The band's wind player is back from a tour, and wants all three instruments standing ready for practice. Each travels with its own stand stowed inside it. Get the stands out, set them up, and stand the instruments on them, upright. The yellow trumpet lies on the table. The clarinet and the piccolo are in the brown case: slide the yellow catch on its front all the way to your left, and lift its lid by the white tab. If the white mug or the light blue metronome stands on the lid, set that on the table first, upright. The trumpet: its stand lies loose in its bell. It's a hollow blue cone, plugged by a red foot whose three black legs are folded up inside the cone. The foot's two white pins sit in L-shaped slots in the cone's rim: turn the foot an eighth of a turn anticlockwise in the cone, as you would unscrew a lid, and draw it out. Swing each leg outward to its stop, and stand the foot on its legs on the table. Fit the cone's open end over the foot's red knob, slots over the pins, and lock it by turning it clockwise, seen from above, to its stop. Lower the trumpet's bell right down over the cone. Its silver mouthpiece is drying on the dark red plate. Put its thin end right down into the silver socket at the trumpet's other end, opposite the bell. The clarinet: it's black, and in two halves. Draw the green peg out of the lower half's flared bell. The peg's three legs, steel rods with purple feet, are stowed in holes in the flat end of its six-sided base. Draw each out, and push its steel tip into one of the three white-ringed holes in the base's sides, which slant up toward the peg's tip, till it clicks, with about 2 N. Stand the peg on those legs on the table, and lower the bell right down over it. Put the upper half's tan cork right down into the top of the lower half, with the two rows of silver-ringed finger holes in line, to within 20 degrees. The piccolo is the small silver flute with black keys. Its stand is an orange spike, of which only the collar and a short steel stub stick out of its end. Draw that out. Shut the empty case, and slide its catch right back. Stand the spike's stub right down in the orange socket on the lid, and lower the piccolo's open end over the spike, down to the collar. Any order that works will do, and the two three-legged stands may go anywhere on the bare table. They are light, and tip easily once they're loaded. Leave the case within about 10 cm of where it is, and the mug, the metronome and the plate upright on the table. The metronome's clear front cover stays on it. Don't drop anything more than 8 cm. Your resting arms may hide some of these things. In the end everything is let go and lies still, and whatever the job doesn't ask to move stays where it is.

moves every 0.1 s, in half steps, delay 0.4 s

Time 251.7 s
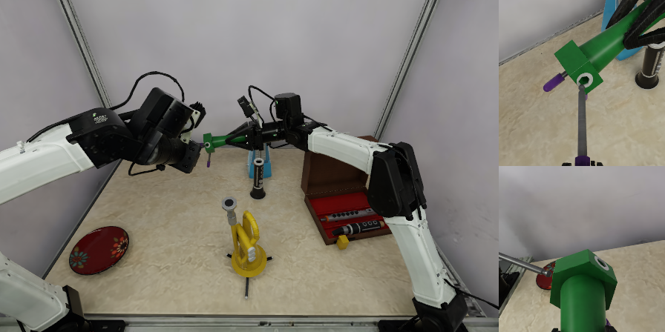C540 R480588394401510488490526596026 L465581369515562577590523464009

L510510527
L509512528
L509512530
L509512528
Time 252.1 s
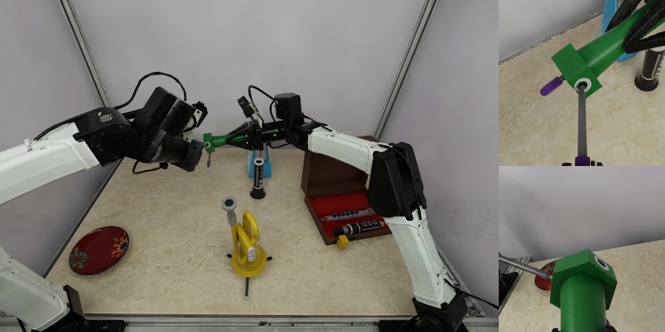C540 R480588394401510488491526596026 L466582371515563576591522464009

L509512528
L509514528
L509514530
L509510524
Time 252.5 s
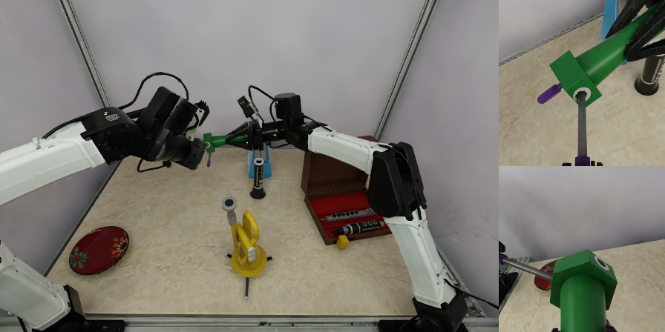C540 R480588394401510489492526596026 L467583373516563576591521464009

R500498494 L506510521
R498498493 L506510521
R498500493 L504510518
R498500493 L504510518
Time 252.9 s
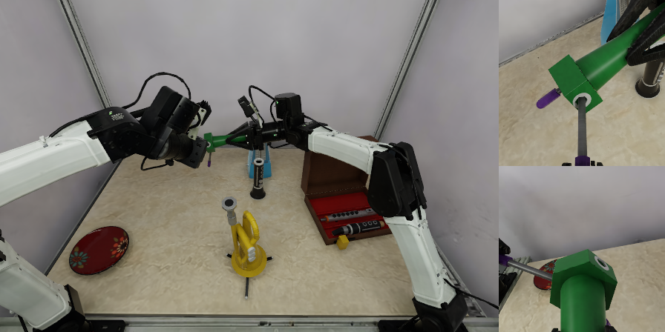C540 R481588395401510489492526596026 L467584375516563576591521464009

R498500493 L504510518
R496500492 L504510518
R495500490 L504508514
R494498485 L500500500500500500500
R491498482499492502490 L500500500
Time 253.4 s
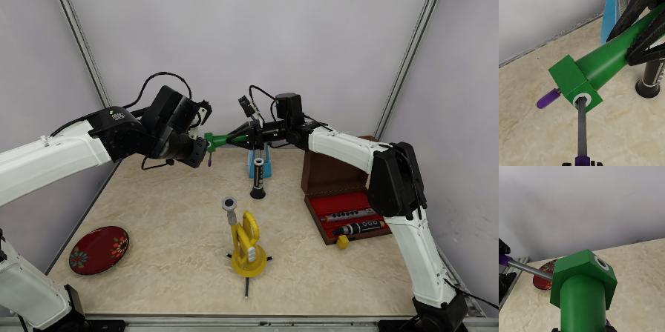C540 R481588395401510490493526596026 L467584375516563576590522463009

R491498482499492502490
R491498482499492502490
R493498483499492502490 L500500500500500500522
R493498483499494502490 L500500500500500500522
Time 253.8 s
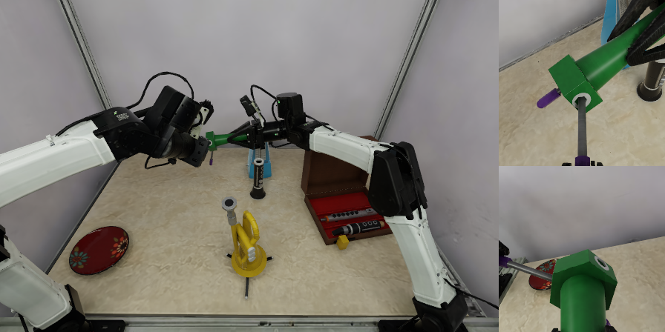C540 R482588396401511491494526596026 L468584377516562577590523463009

R495500490 L499500497500500500516
R510506527501512498490 L501494492
R525512552499522496490 L501492490
R523512550499520496490 L504492489
R518512542499518496490 L499486470
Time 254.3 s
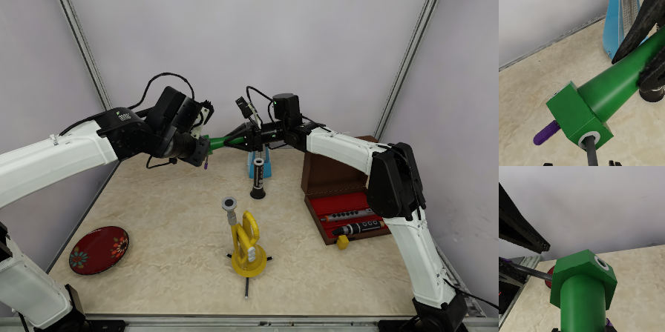C540 R477587386403508478481525595026 L468585378515562577590523464030

R509512530499514496490 L493480458
R499510515499510496490 L491478453
R496508505499506497490 L480478451
R494508498 L472484457
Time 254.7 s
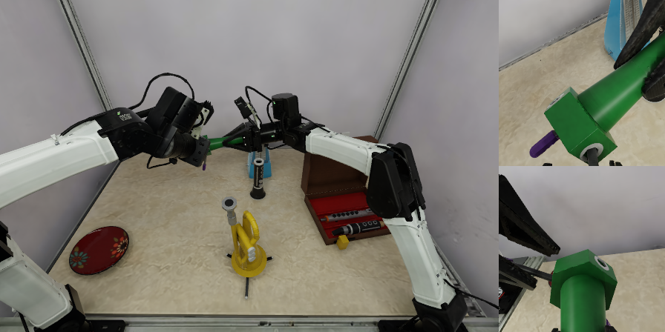C540 R479587390402508482484525596026 L468585378514562577590523464030

R496506494 L470492463
R496500494 L473498468497494503500
R496496492 L474502470497494503500
R496496492 L473504472497494503500
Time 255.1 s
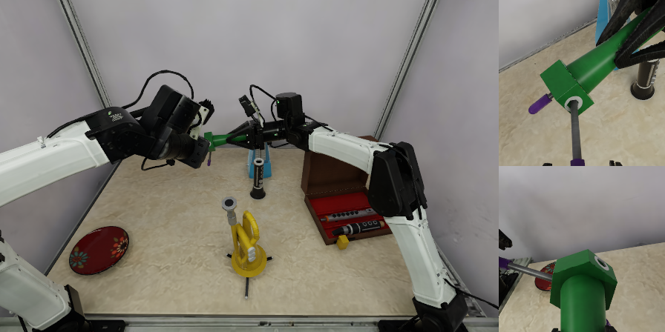C540 R481588394401509488491525596026 L469581373518561577589522461030

R496496494 L476504471497494503500
R497496495 L474504470497494503500
R501496498 L475506475496494505500
L477510480498494506500
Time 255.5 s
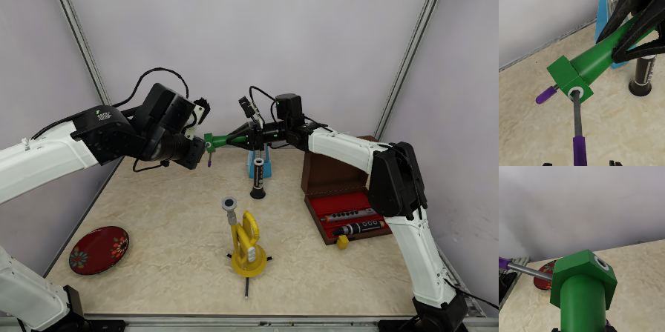C540 R481588394401510489491525596026 L467579370519561577590522461030

L480512485498494506500
L481512487499494504500
L480512489497494503500
L480512489497494503500
